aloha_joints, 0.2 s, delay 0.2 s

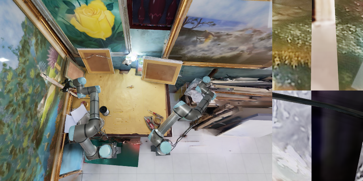R joints 43 -29 43 -124 -109 42, 662 -953 62, -3 -45 -89, 100 -5 -1, 30. L joints 97 -66 77 -118 -30 -70, 647 741 377, 5 87 -48, -100 6 0, 71. Camera -1 -1 1759, 38 -2 -93, -5 -100 0
[1.688, -1.153, 1.347, -2.068, -0.529, -1.218, 0.81, 0.745, -0.500, 0.754, -2.160, -1.905, 0.741, 0.35]

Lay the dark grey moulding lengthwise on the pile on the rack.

[1.693, -1.147, 1.346, -2.083, -0.532, -1.207, 0.82, 0.700, -0.338, 0.672, -2.249, -1.883, 0.699, 0.00]
